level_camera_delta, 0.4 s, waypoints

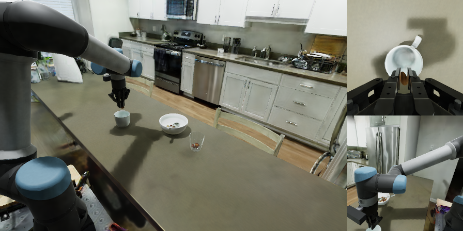R -285 473 969, 0 100 0, 67 0 75, 12. Camera 613, 2 48 87, 100 -4 0

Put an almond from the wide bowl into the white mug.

R500544501500500500488
